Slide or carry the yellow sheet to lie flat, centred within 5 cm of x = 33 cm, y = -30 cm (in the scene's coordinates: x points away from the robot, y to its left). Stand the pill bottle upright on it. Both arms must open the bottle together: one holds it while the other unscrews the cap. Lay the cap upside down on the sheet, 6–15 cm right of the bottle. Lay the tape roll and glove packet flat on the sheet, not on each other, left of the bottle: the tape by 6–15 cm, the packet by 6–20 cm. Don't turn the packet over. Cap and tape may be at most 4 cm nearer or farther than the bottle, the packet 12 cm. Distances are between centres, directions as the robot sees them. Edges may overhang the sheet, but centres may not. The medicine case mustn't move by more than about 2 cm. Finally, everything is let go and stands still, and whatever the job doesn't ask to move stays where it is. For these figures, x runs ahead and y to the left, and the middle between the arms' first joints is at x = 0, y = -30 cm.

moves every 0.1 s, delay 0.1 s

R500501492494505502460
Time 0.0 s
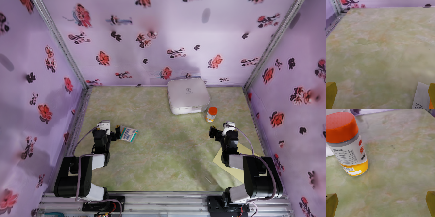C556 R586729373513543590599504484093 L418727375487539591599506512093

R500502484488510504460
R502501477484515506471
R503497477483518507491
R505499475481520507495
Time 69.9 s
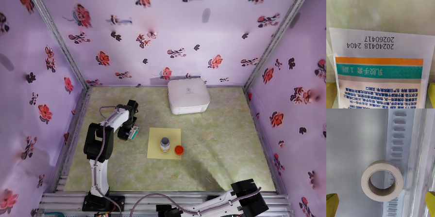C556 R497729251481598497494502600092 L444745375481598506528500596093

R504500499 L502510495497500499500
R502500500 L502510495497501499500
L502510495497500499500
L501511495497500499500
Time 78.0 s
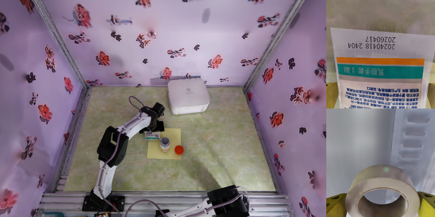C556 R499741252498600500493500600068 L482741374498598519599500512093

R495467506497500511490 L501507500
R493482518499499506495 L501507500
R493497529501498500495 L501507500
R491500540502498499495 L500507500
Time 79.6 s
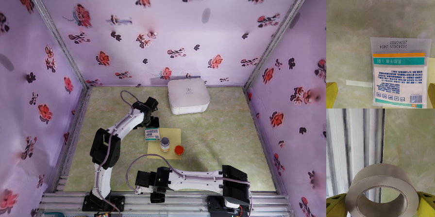C556 R489729290486599501492497600068 L471730373497598520600502509093

R490504530501497496500 L468482497505502500500
R491504529501496496500 L471480502508503499500
R491505530501496496500 L470481502509504499500
R487504538501496496500 L463482498508504499500
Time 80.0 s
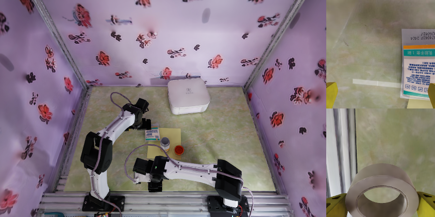C556 R486729301486599503491496600068 L461729370496598521600503506093

R490505532500497496500 L470481501508503498500
R491506531500497495500 L472481503509504498500
R491506531500496495500 L472482501509505498500
R489506537501496495500 L465483498508505499500
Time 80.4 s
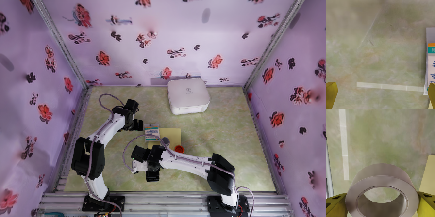C556 R483728313486599504490495599068 L450727369497597524600502504093

R493507529500497495500 L472483501508503499500
R494508530500497495500 L472482501508504499500
R494508531500497494500 L472483500508505499500
R490508539500497495500 L465483498508505499500
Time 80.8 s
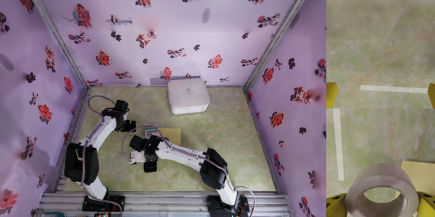C556 R479728324487599505489493599068 L440725368498596527600502502093

R495509530500498495500 L471484500508504499500
R503516527499499493500 L486485503508504499500
R509521522498500491500 L498488504506504499500
R508523524497501492500 L502490504505503499500
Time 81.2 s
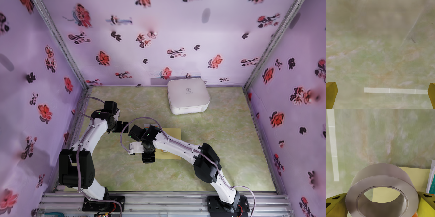C556 R478728334487599506490493599068 L432723367498595530600502500093

R509523524498502492500 L501490503505501499500
R509520519498502493500 L501490503505501499500
R505519510498501493500 L501490503505500499500
R503520505498500493500 L501490503505500499500
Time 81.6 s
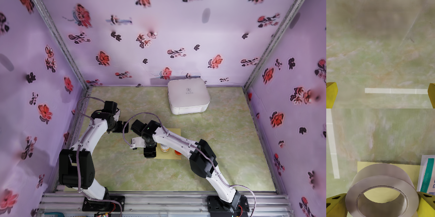C556 R481732341491599505493494600068 L433723367498595530600502499093

R503522502498500493500 L501490503505500499500
R504523502497500493500 L501490503505500499500
R505522502498500493500 L501490503505500499500
R505521503498500494500 L501490503505500499500
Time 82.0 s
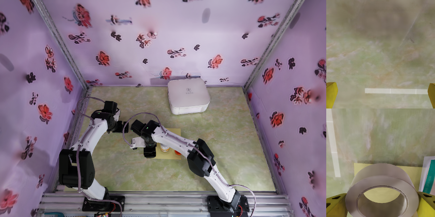C556 R481735342493600503493496600068 L433723367498595531600502499093

R505521503498500494500 L500491503504500499500
R504518503498500494500 L500493502503500499500
R503518502498500494500 L500497501
R503516502499500495500
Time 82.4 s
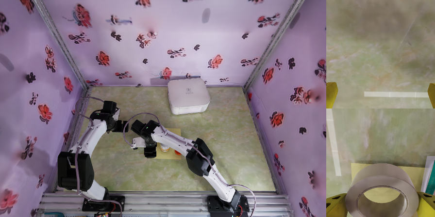C556 R481737342494600502493497600068 L433721368499594534600501499093

R503513501499500495500
R503512501499500496500
R503512501499500496500
R503512501499500496500
R503512501499500496500
R503512501499500496500
R503511501499500496500
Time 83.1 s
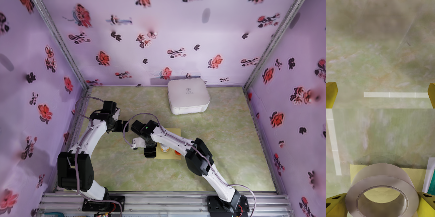C556 R481738342495600502493498600068 L433721368499594534600501499093

R503508501499500496500
R502503501
hold
R501498500
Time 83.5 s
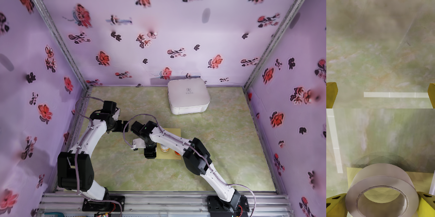C556 R481740342497600501493499600068 L433721368499594534600501499093

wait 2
R502504500500499498500
R502510500499499497500
R502511500499499497500
R502511500499500497500
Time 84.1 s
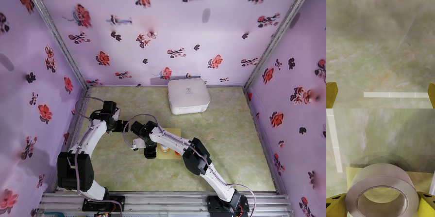C556 R482742342499600500493500600068 L433721368499594534600501499093

R502506500500500498514
R501501500500500499513
R501502500500500499508
hold
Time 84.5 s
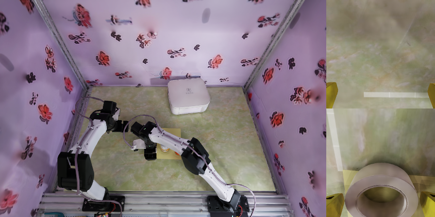C556 R482743342500600500493500600080 L433721368499594534600501499093

hold
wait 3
R499477498
R496453496
R502448483
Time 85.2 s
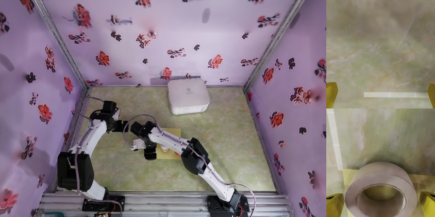C556 R481739343499600501493499600080 L433721368499594534600501499093

R512458468
R524473454497500495500
R517474459
R512467462
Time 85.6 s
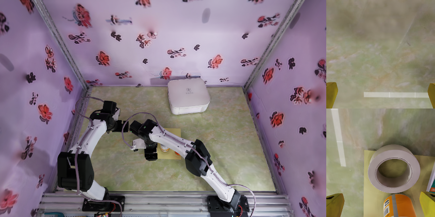C556 R485732335504600498490502600080 L433721368499594534600501499093

R513465464502503504500
R516466460502504504500
R509471468502503505500
R514474472503505506500
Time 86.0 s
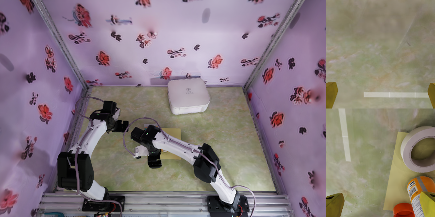C556 R490724324505600498490503600080 L433721368499594534600501499093

R522478475503508507500
R532479473502510506500
R519478480503508508500
R519482487504510510500
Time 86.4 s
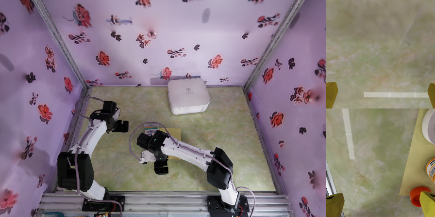C556 R500720317505600498496502600080 L433721368499594534600501499093

R525489492504512510500
R537494492503514509500
R527491497503512510500
R526490501504513511500
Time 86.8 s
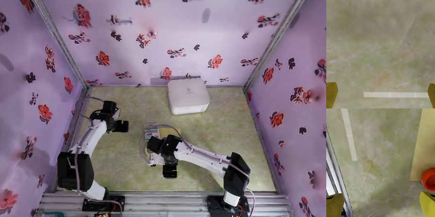C556 R511719314502600499505501600080 L433721368499594534600501499093

R528493501503514511500
R536496498502515510500
R528494498502513510500
R526494497502512511500
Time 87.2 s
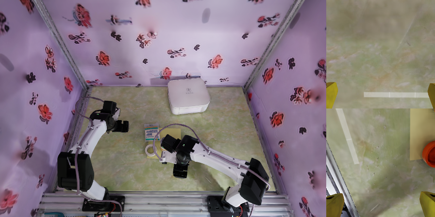C556 R523718314498600502518498598080 L433721368499594534600501499093

R528496496502513511500
R534498496502514510500
R526496496502512510500
R521496497502510510500
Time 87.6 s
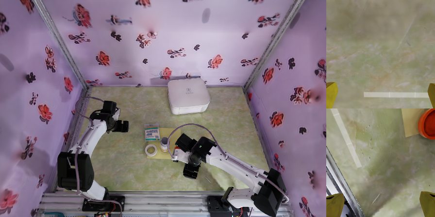C556 R535717314494600505530497595080 L433721368499594534600501499093

R517499496501508509500
R517500495500507508500
R513500495501505507500
R510499495501503507500
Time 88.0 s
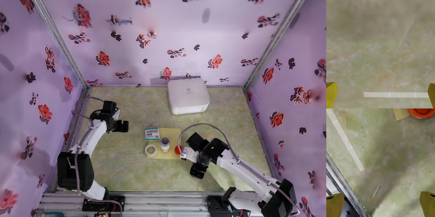C556 R542717314491599507540498592080 L433721368499594534600501499093

R509500494501502506500
R507500494500502506500
R507501494500501506500
R507501493500501505500
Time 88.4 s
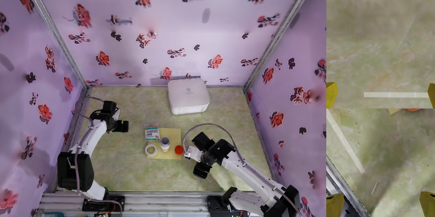C556 R545716314489599508543498590080 L433721368499594534600501499093

R507501492500501505500
R504501492500500505500
R502501492500500504500
R500502492499499504500
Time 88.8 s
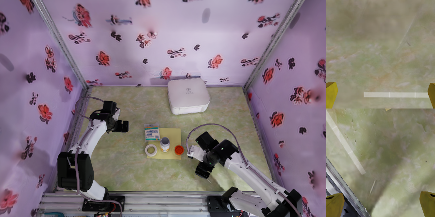C556 R547716314488599509544498590080 L433721368499594534600501499093

R499502492499499504500
R500502492499499504500
R499502492499499504500
R500502492500499503500
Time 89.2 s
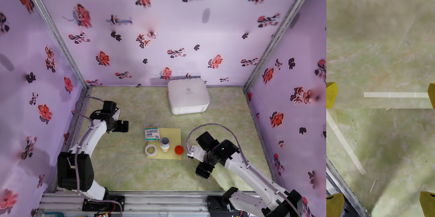C556 R547716314488599508544498590080 L433721368499594534600501499093

R499502492500499503500
R499502492500499503500
R499501492500499503500
R499501492500499503500
R499501492500499503500
R499501493500500504500
R499501493500500504500
R499501494500500503500
R498501495
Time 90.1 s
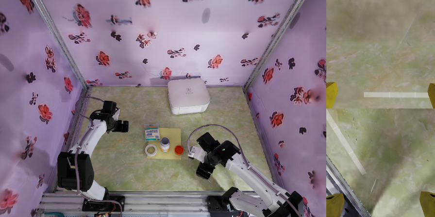C556 R547716314487599508544498590080 L433721368499594534600501499093

R498501495
R498501495
R498501496
R498501496
R498501496
R498501496
R498501496
R499501496
R498500498
hold
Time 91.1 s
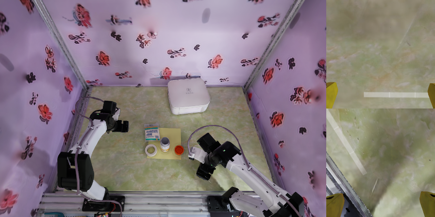C556 R547717313486599508544499590080 L433721368499594534600501499093

hold
hold
hold
hold
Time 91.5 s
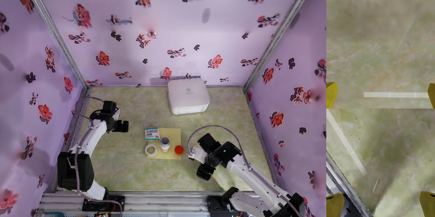C556 R547717312486599508544499590080 L433721368500594534600501499093

hold
hold
hold
hold
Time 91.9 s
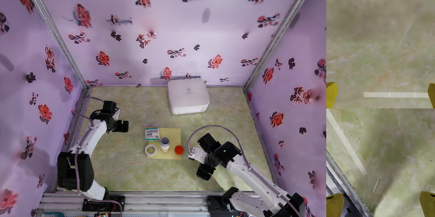C556 R547717312486599508544500590080 L433721368500594534600501499093

hold
hold
hold
hold
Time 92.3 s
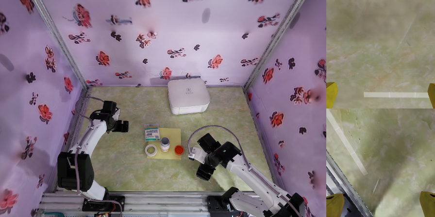C556 R547717312486599507544500590080 L433721368500594534600501499093

done
